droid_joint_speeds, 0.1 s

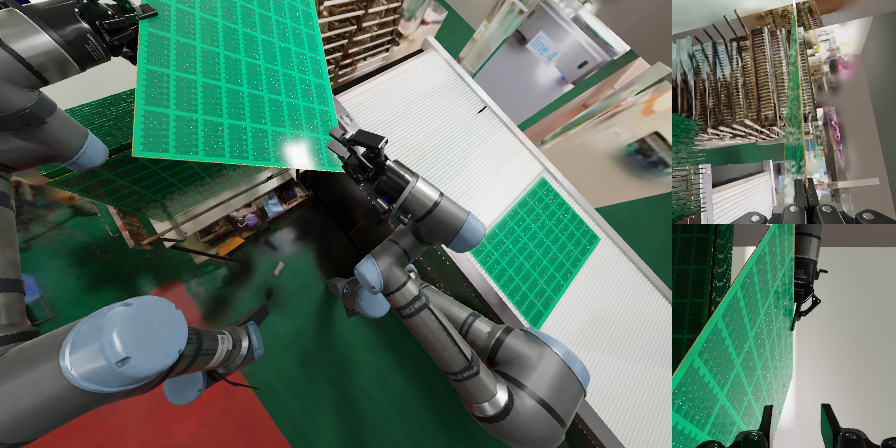R joints -71 -54 -128 1 105 -91, 401 -230 360, 82 57 -1, 0 2 100, 35. L joints -82 -110 -73 -12 33 -67, 746 41 365, 62 -77 -14, -5 -22 97, 4. Camera 182 -100 674, 18 -23 -96, -32 -93 16

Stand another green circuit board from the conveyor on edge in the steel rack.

[-0.14, -0.05, -0.03, -0.02, 0.14, -0.04, 0.14, 0.07, 0.06, 0.07, -0.62, -0.26, 0.66, 1.00]
